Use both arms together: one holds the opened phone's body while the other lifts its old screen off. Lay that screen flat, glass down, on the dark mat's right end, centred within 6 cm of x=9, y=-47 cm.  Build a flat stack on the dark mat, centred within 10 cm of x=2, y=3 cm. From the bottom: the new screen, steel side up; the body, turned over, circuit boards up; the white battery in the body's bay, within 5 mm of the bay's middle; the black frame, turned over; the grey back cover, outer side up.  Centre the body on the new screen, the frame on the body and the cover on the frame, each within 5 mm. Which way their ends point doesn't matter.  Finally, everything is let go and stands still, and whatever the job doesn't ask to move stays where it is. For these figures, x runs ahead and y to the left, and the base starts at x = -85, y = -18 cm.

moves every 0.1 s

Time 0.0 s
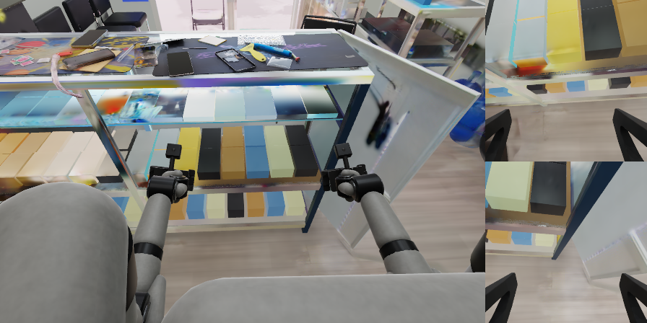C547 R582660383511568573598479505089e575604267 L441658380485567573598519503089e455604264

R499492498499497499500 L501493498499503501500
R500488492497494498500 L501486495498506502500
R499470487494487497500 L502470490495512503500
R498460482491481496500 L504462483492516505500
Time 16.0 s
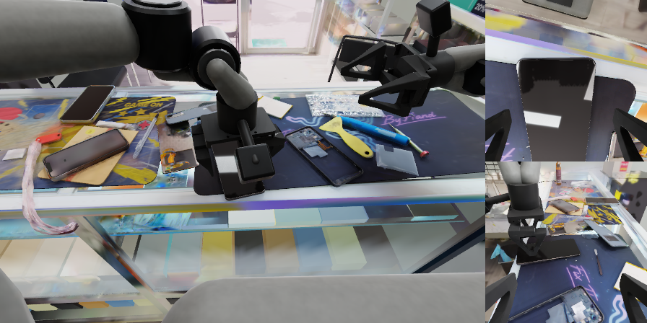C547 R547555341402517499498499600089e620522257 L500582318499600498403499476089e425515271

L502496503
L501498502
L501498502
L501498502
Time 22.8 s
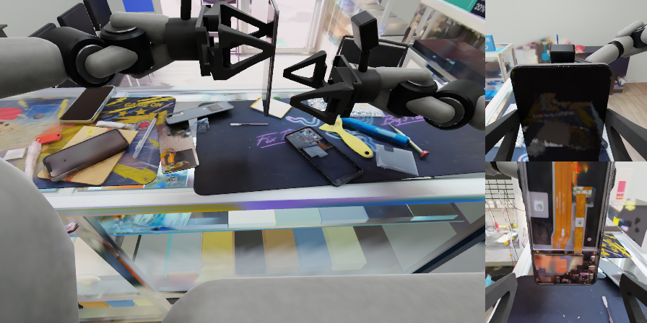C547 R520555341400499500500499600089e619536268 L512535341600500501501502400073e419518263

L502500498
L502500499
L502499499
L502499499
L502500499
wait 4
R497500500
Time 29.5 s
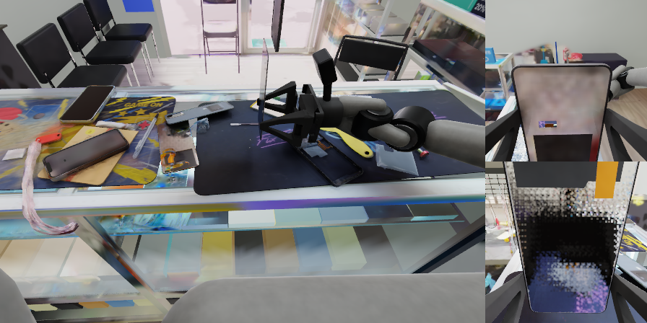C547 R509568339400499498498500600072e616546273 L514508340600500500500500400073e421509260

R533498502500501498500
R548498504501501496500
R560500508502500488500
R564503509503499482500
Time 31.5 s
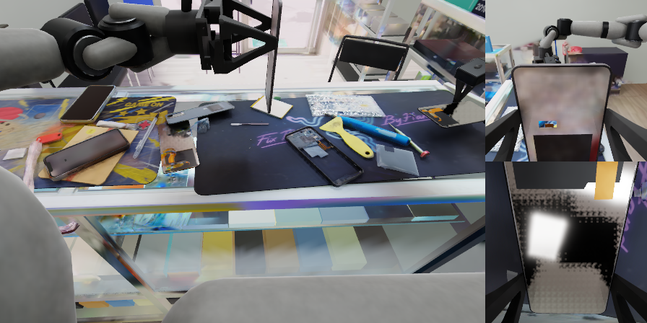C547 R630581357496600499471500596072e619528268 L513534340600500500500501400073e419518263

R515513506503499494500 L500521501
R505516503 L501514502e497512504
R500510502e497495502 L501507503e498509503
R500505501e496492502 L501504501
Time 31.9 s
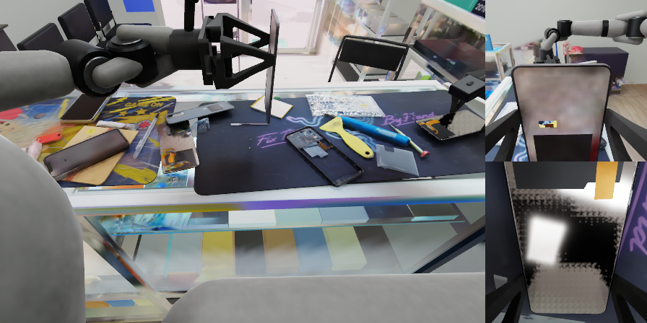C547 R632589357499600498470502595072e618529269 L513539340600499500500501400073e418521265

R501496504
R500487508504500500500
R500492505
R500495503
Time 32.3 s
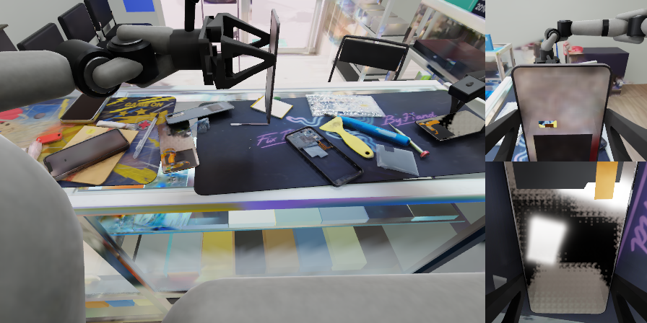C547 R632588358499600499470501595072e618528270 L513539340600499500500501400073e418521265

R500495503
R500496503
R500497502
R500498501
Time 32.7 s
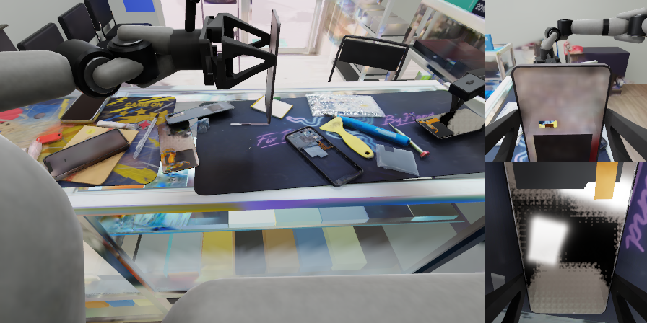C547 R632587358499600500470499595072e618528270 L513539340600499500500501400073e418521265

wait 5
R500502500
R500503500
R500506499
R500509499
R500510498
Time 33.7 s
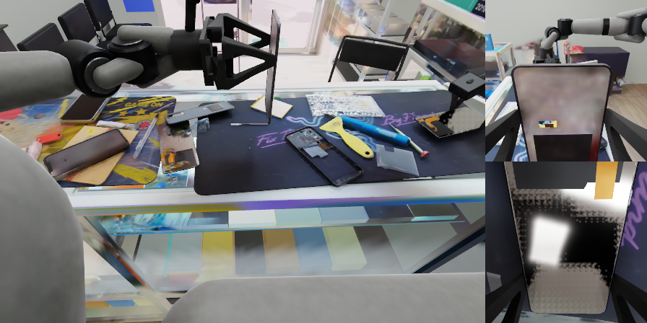C547 R632587359499600502470498595072e618528270 L513539340600499500500501400073e418521265

R500509498
R500510497e497496502
R500508497499500500514e497496502
R500503499499500500512
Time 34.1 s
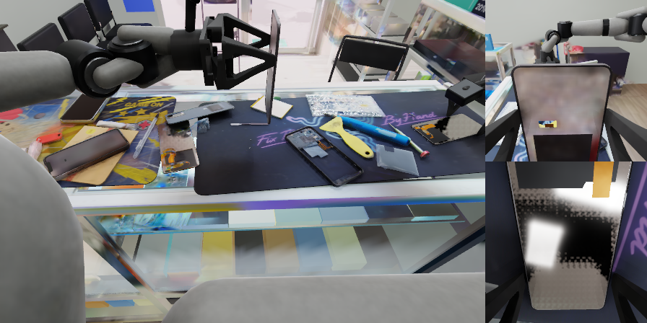C547 R632590359499600501471499596079e617528270 L513539340600499500500501400073e418521265

R500500500500500500508 B500500500
R500500500
R500502499
R500502498
R499498499
R499494498
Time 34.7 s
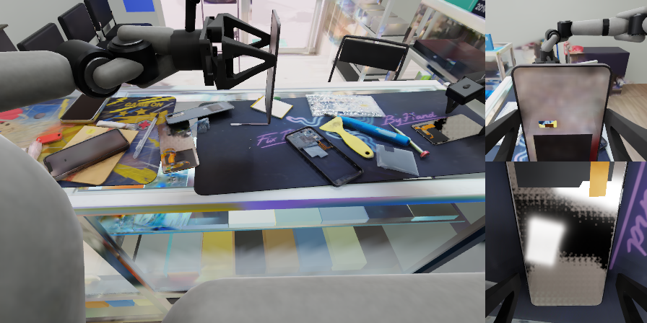C547 R632589359499600502471498596083e617527270 L513539340600499500500501400073e418521265

R496485498499500502500
R491477498499500504500
R475475496498501510500
R461477493497502516500
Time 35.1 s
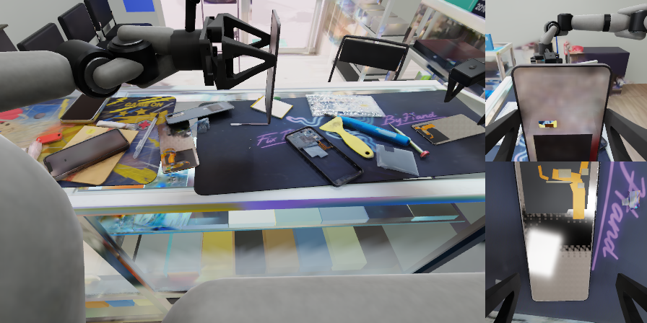C547 R624581359488599501471496596083e617525269 L513539340600499500500501400073e418521265

R449481489496503521500e498485491
R444485486495504524500e499487490
R441483488496504525500
R441481489496503525500
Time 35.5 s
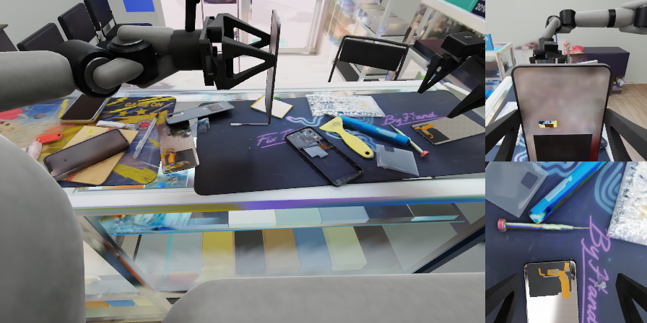C547 R600573354454589496477492597083e617520265 L513539340600499500500501400073e418521265

R442485487495503525500
R441487488495504526500
R441487488495504526505
R441486488495504525505
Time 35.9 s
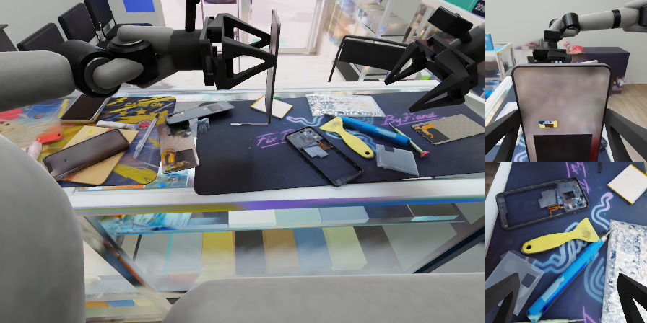C547 R574565350425566495485491598085e618519262 L513539340600499500500501400073e418521265

R441487487494504525500
R441487487494503526500
R442487488495503526500
R441488488495503526500
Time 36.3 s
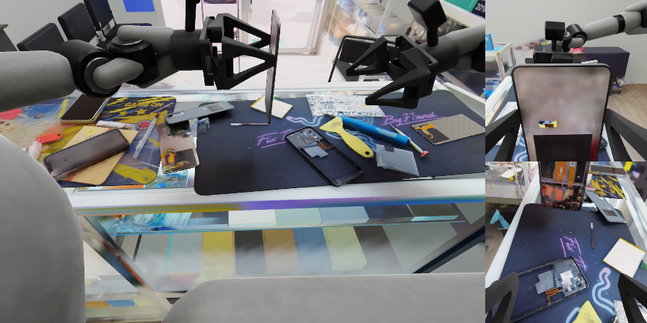C547 R550558345406534496493493599087e618520261 L513539340600499500500501400073e418521265

R441488488495503525500
R442488489495503525500
R448491490495502520500
R454495491496500514500
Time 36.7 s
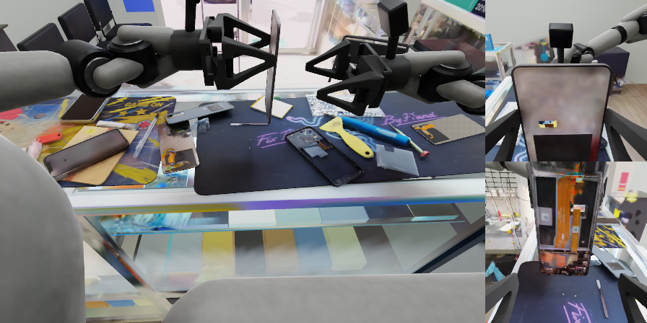C547 R528552341400505499499497600087e618525264 L513539340600499500500501400073e418521265

R468498496498500507500
R476501497499499504500e499515510
R487503498e501511505
R493504498
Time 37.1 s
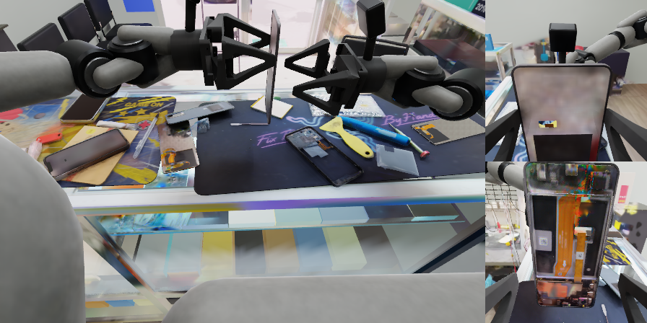C547 R520551341400499499499497600087e617529267 L513539340600499500501501400073e418521265

R497506499
R498504499
R499504499
R499504499
R500504499
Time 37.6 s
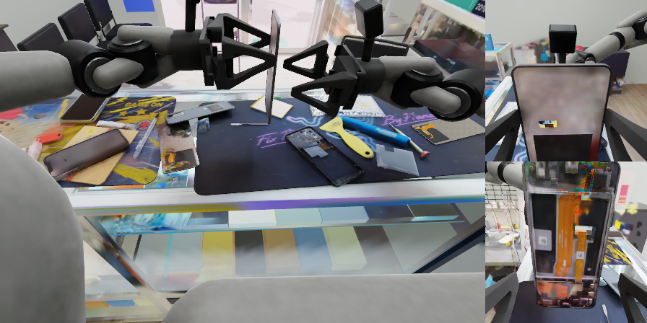C547 R520551341400499499499497600087e617529268 L513539340600499500500501400073e418521265

R500504499
R499503499
R499502499
hold
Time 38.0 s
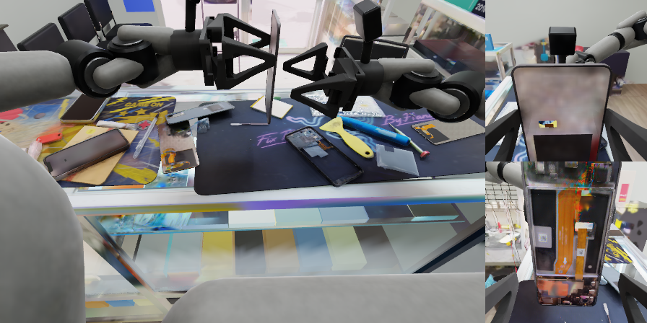C547 R520552340400499499499498600087e617530268 L513539340600499500500501400073e418521265

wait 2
R497499499
R495498499
R491497499499501501500
R489497500
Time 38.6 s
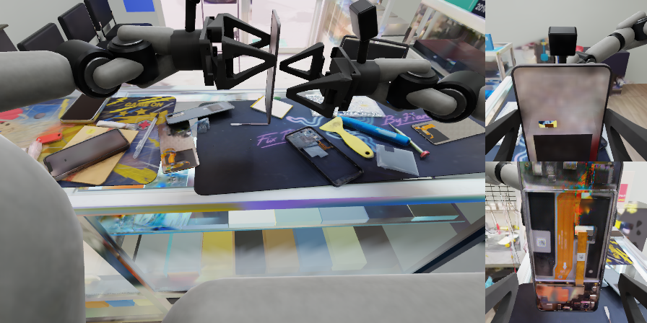C547 R518551340400499500500499600087e617530268 L513539340600499500500501400073e418521265

R489498499
R491499499
R492499499
R492498499
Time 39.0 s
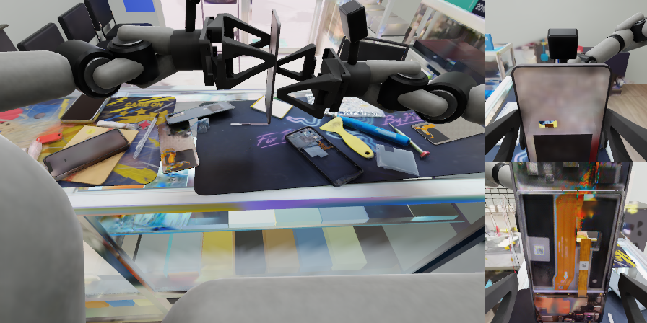C547 R514552340400498500500500600087e616531270 L513539340600499500501501400073e418521265

R494498500
R495498500
R496499500
R498499500500500500495
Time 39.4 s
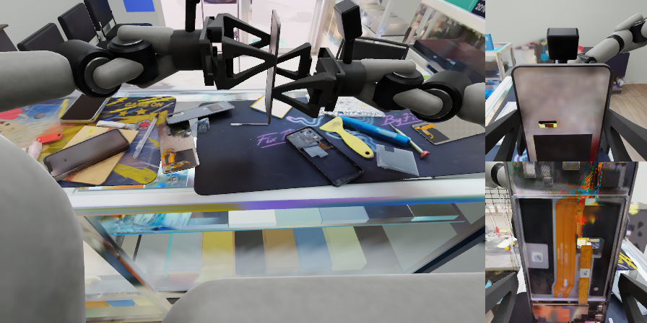C547 R512551340400498500500500600086e616532271 L513539340600499500501501400073e418521265

R499499500500500500495
R499499500501500500490
R500499500501500500490
R500499500500500500490
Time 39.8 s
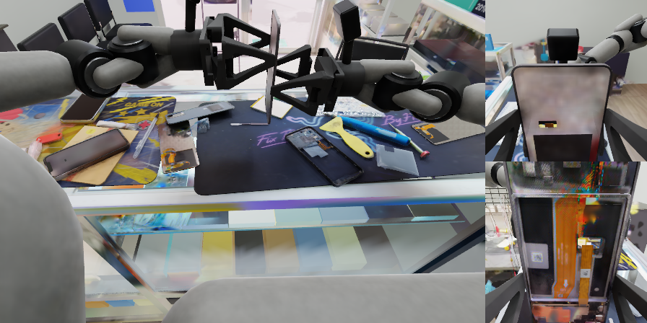C547 R512551340400498500500500600072e616532271 L513539340600499500501501400073e418521265

R500499500500500500490
R500499500500500500490
R500499499500500500490
R500499500500500500495
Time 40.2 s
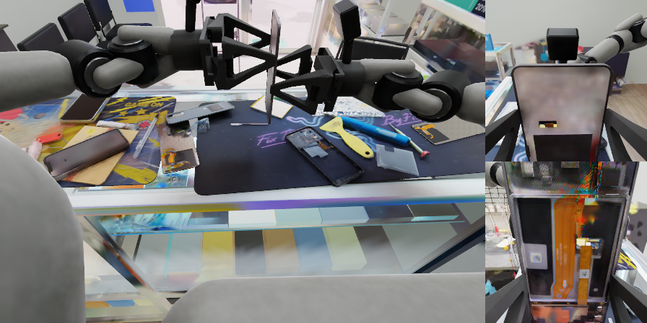C547 R512551340400498500500499600068e616532271 L513539340600499500500501400073e418521265

R500499499500499500495
R500499500500500500495
R500499500500500500505
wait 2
L500500500500500500514
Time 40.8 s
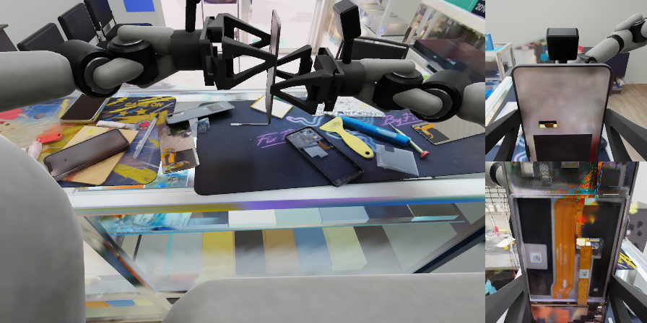C547 R512551340400499500500499600068e616532271 L513539340600499500500501400074e418521265

L499500500500500500512
L500500500500500500509
hold
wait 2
R502501500 L494500500
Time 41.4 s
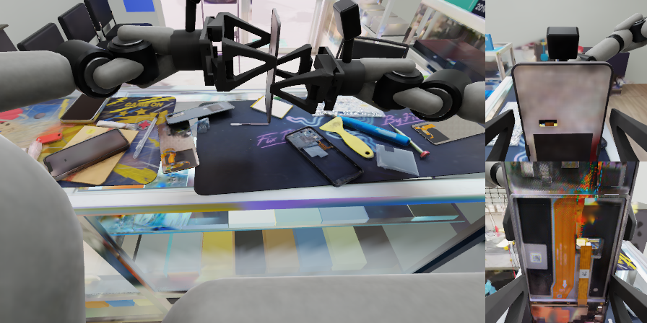C547 R512551340400498500500499600068e616531271 L513539340600499500500501400083e418521264

R503502500500500499500 L489500500
R514504502501498494500 L480503500502502502506
R525507504502497489500 L471505501503503505506
R545509511505498481500 L469511502507507510505
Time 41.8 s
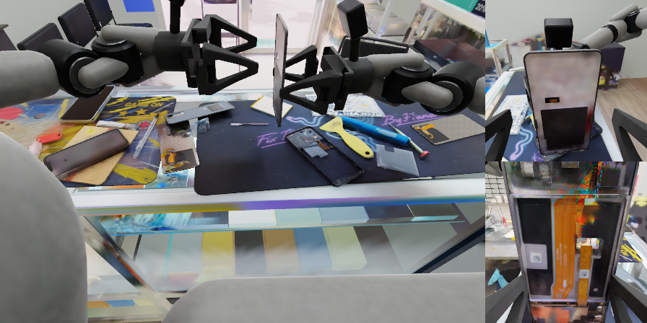C547 R518553339400508494494499600068e616529269 L506541340600504496496503400087e418520263

R556512512506497476500 L473513501512511515500
R562513513506497474500 L478515502514513518500
R562513512505496474500 L481515501514514518500
R562513511505496474500 L485514500515516518500
